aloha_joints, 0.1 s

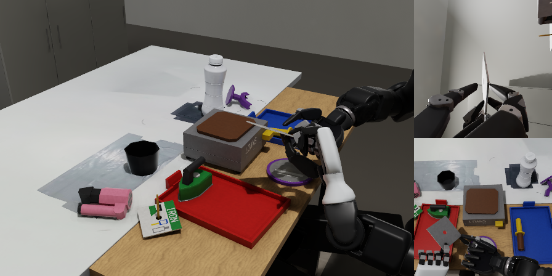R joints -31 -20 56 -23 126 -4 -36, 347 96 144, 45 81 39, 4 41 -91, 16, tips 21 76 203, 16 113 201, 3 68 134, -20 76 137, -43 84 138. L joints 10 5 -6 -15 120 8 58, 322 139 160, 96 -27 8, -18 -40 90, 2, tips 7 98 181, 9 124 177, 20 97 133, 42 104 129, 65 111 125. Camera 57 906 578, 45 -76 -48, -86 -51 1
[0.171, 0.083, -0.104, -0.267, 2.090, 0.144, 1.004, 0.02, 0.007, 0.098, 0.181, 0.009, 0.124, 0.177, 0.020, 0.097, 0.133, 0.042, 0.104, 0.129, 0.065, 0.111, 0.125, -0.543, -0.354, 0.984, -0.404, 2.193, -0.068, -0.629, 0.17, 0.021, 0.076, 0.203, 0.016, 0.113, 0.201, 0.003, 0.068, 0.134, -0.020, 0.076, 0.137, -0.043, 0.084, 0.138]

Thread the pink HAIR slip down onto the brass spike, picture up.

[0.128, 0.197, -0.060, -0.276, 2.143, 0.099, 0.966, 0.00, 0.007, 0.098, 0.182, 0.009, 0.125, 0.177, 0.020, 0.097, 0.133, 0.042, 0.104, 0.129, 0.065, 0.111, 0.125, -0.498, -0.400, 0.991, -0.503, 2.177, -0.085, -0.661, 0.23, 0.021, 0.076, 0.203, 0.016, 0.113, 0.201, 0.003, 0.068, 0.134, -0.020, 0.076, 0.137, -0.043, 0.084, 0.138]
